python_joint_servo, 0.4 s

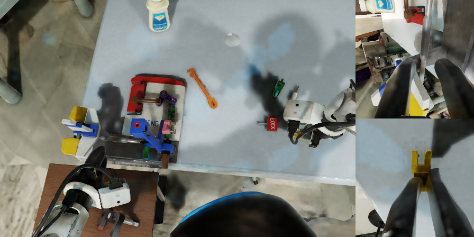R joints -60 -99 72 -7 42 43 47, 191 -321 37, -1 3 -100, 76 -65 -3, 13. L joints -31 90 -51 -35 12 16 5, 289 142 94, 76 -43 -48, -43 22 -88, 19. Camera 111 33 661, 33 -11 -94, -32 -95 0
right.servo_j([-1.055, -1.733, 1.256, -0.115, 0.730, 0.742, 0.816])
right.gripper.move(0.013)
left.servo_j([-0.547, 1.578, -0.894, -0.610, 0.212, 0.288, 0.079])
left.gripper.move(0.019)

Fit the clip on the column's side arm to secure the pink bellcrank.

right.servo_j([-1.067, -1.768, 1.250, -0.135, 0.698, 0.735, 0.842])
right.gripper.move(0.000)
left.gripper.move(0.020)
